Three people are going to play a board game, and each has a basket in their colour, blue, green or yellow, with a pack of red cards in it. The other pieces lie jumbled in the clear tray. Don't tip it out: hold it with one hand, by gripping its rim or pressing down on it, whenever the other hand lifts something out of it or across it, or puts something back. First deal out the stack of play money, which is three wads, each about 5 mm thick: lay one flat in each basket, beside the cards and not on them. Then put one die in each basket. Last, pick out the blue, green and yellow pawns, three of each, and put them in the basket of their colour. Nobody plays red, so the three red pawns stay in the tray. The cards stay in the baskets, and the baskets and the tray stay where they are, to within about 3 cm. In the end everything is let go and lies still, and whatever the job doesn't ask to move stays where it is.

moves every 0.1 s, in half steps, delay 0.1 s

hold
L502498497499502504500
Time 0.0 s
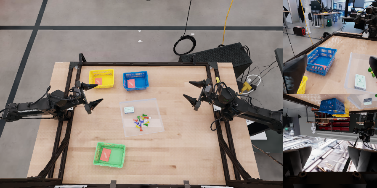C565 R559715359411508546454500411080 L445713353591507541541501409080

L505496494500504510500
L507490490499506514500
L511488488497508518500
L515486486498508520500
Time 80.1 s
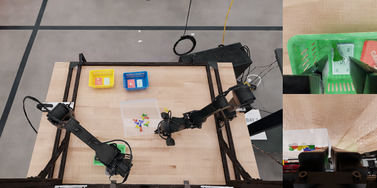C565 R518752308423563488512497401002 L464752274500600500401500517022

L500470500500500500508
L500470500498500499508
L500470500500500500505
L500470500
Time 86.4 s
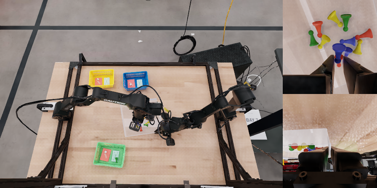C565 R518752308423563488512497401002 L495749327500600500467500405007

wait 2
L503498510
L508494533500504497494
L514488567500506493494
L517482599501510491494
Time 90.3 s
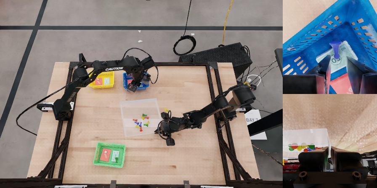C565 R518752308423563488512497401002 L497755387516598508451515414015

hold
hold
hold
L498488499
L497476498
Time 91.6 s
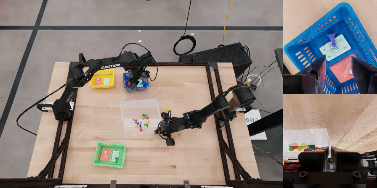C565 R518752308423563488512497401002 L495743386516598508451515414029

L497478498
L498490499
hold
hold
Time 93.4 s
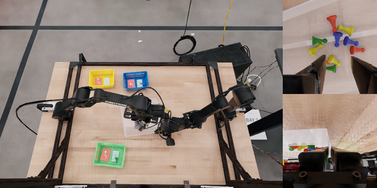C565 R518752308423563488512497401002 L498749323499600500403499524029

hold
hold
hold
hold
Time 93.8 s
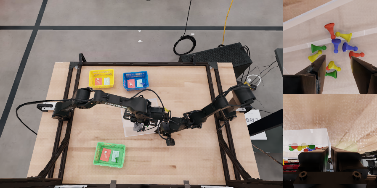C565 R518752308423563488512497401002 L498749322499600499403499525029

L502510501501500498482
L502522501501500498482
L500528503500498500489
L502528501
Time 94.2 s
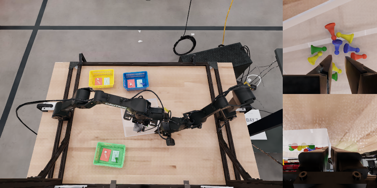C565 R518752308423563488512497401002 L498752322500600500403500525012

L502530501
L500530500
L498520499
L498512499
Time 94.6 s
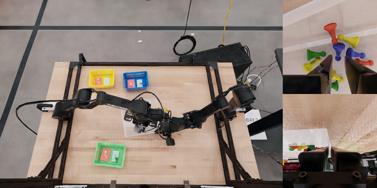C565 R518752308423563488512497401002 L498757323500600500403500524012

L500510500
L500510500
L500506500
hold
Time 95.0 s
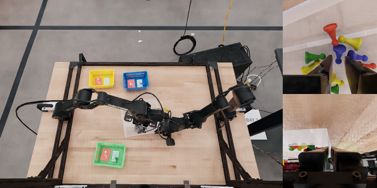C565 R518752308423563488512497401002 L498759323500600500403500524012

hold
hold
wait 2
L500502500502502501489
L500500500500502500489
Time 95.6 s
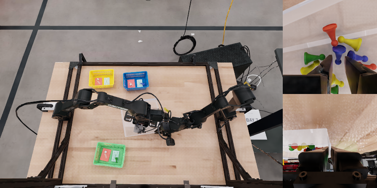C565 R518752308423563488512497401002 L498759323500600500403500524007

L500500500500500500494
L501500498500500500494
L501500498500500500494
L500488500
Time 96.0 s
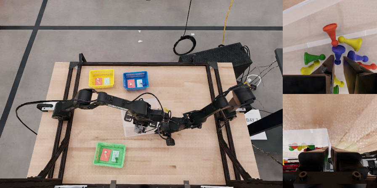C565 R518752308423563488512497401002 L498759323500600500403500524007

L499476502
L500470500
L500468500
L498468499
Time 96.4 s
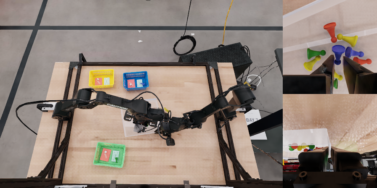C565 R518752308423563488512497401002 L498754323499600500403500524007

L501468498
L500476500
L500488500
hold
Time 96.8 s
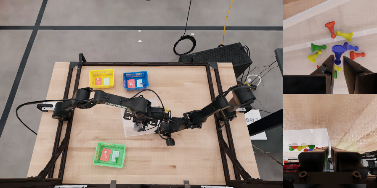C565 R518752308423563488512497401002 L498750323500600500403500524007

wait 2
L503496517500492500494
L509488559500470497494
L512480613498440496494
L507474661498414496494
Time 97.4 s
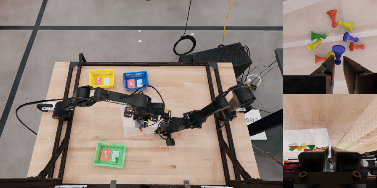C565 R518752308423563488512497401002 L499748334501600500400501504007

L493466690497400493494
L473466700497394493494
L457466696497396493494
L446470673497406493494
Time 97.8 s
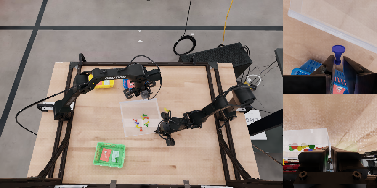C565 R518752308423563488512497401002 L495741373505600501422505437007

L447476635499426494494
L464484580500454497494
L486494529498482499494
L498500503
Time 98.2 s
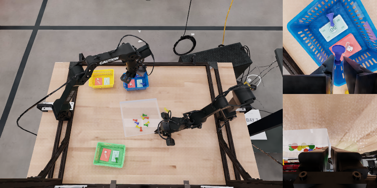C565 R518752308423563488512497401002 L487737391507600504450507414007

hold
hold
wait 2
L503512500
L502524501
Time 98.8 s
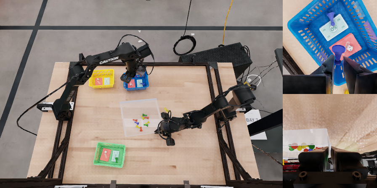C565 R518752308423563488512497401002 L488738391507600503450506414007

L502530501
L502530501
L502530501
L502524501
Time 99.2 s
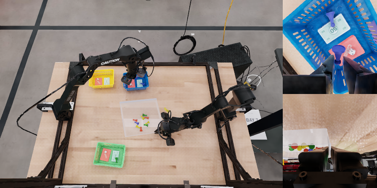C565 R518752308423563488512497401002 L488744391507600503450506414007

L502524501
L502528501
L502532501
L502532501
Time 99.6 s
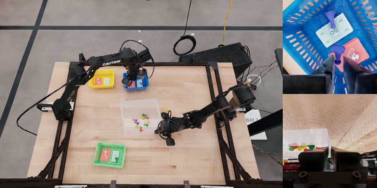C565 R518752308423563488512497401002 L488749391507600503450506414007

L502530501
L502526501
L502518501
L502514501
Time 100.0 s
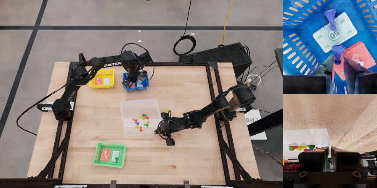C565 R518752308423563488512497401002 L488754391507600503450506414007

L500506500500500500514
L500502500500500500507
hold
hold
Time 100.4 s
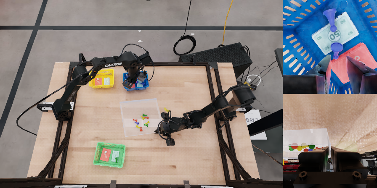C565 R518752308423563488512497401002 L488755391507600503450506414015

hold
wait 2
L500488500
L498476499
L498468499
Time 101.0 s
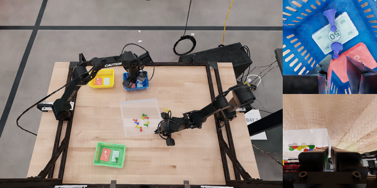C565 R518752308423563488512497401002 L488753391507600503450506414014

L498470499
L498470499501500498515
L498470499500500500515
L498470499502500501510
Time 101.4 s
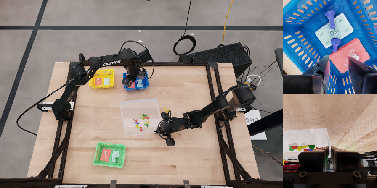C565 R518752308423563488512497401002 L488747391508600503450507414027

L498468499
L496472499
L497468500
L498474499
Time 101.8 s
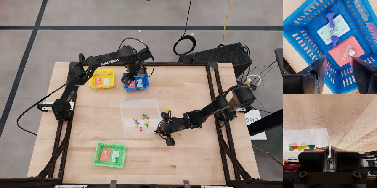C565 R518752308423563488512497401002 L488741391507600504449507414029

L499486502
hold
hold
hold
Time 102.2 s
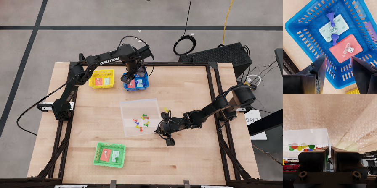C565 R518752308423563488512497401002 L488739391507600504449507414029

L504504488
L517506456497500500500
L533512413496498502500
L543516373496498502500
L542520343495498504500
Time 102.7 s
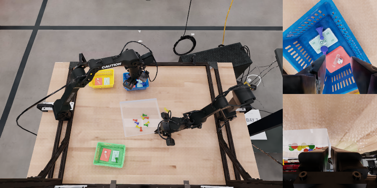C565 R518752308423563488512497401002 L493741375506600502450505414029

L532522326495498504500
L518522315496498505500
L502522316496498505500
L489520331496498505500
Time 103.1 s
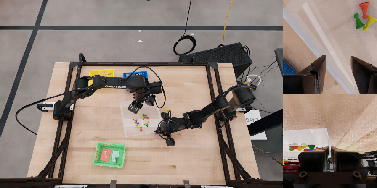C565 R518752308423563488512497401002 L497746339502600500450501413029

L482516358499496504500
L477516392
L485508435499498502500
L493502475
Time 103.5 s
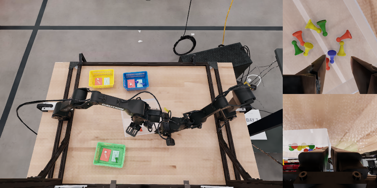C565 R518752308423563488512497401002 L494749317500600500452500412029

L501498496
hold
hold
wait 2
L500512500500500500490
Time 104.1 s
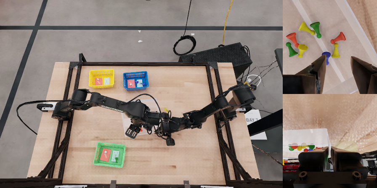C565 R518752308423563488512497401002 L494748317500600500452500412029

L499524502502500501490
L499530502502498501494
L500530500
L500532500
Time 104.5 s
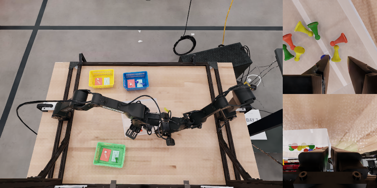C565 R518752308423563488512497401002 L493754317500600500453500412020

L500530500
L500518500
L500512500
L500510500
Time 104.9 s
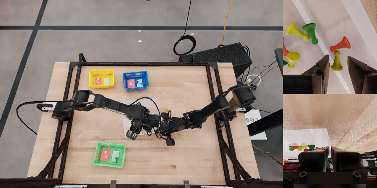C565 R518752308423563488512497401002 L493758317500600500453500412020

L500508500
L498508499
L500502500500500500493
L499502502500500500494
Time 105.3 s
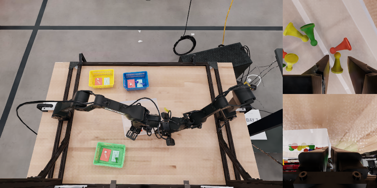C565 R518752308423563488512497401002 L493759317500600500453500412018

hold
hold
hold
hold
L500500500500500500486
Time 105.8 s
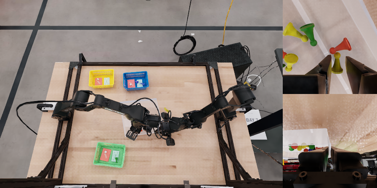C565 R518752308423563488512497401002 L493759317500600500453500412014

L500500500500500500486
L500500500500500500491
L500500500500500500491
L500500500500500500492
L500488500
L500476500
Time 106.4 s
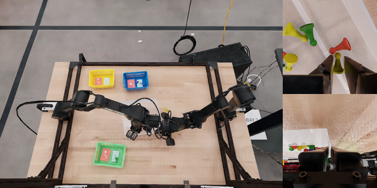C565 R518752308423563488512497401002 L493759317500600500453500412010

L500468500
L500468500
L501468498
L500468500
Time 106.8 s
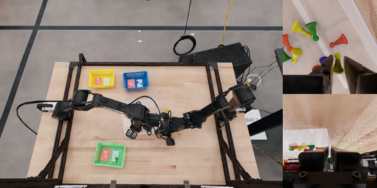C565 R518752308423563488512497401002 L493752317500600500453500412010

L502470501
L500482500
L500494500
hold
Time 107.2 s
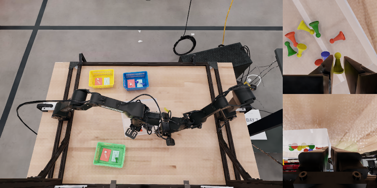C565 R518752308423563488512497401002 L493749317500600500453500412010

hold
hold
L500498510500498500492
L498494540500492500492
L491488580500482500492
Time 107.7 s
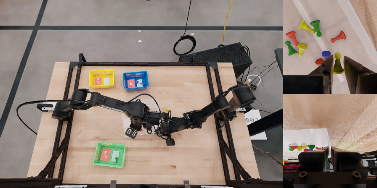C565 R518752308423563488512497401002 L493748319500600500455500411010

L480482619500472500492
L466480646500466500492
L447480659500460500492
L428478665500456500492
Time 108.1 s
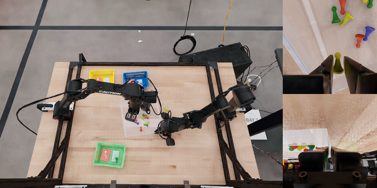C565 R518752308423563488512497401002 L487745347500600500477500403010

L410478662500456500492
L395480649500456500492
L385484632500456500492
L384486609500458500492
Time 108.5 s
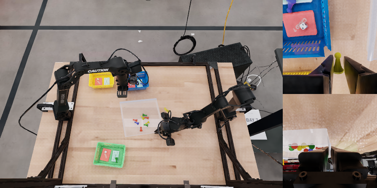C565 R518752308423563488512497401002 L466740377500600500509500400010

L392488585500464500492
L405492562500470500492
L427496543500476500492
L456498523500486500492
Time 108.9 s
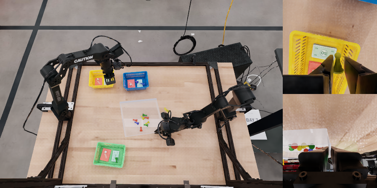C565 R518752308423563488512497401002 L447738390500600500531500405010

L481498509
L497498500
hold
hold
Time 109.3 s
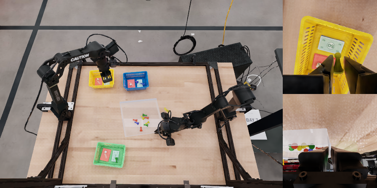C565 R518752308423563488512497401002 L445738391500600500533500405010

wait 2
L502512501
L500524500
L500532500
L500532500
L500532500
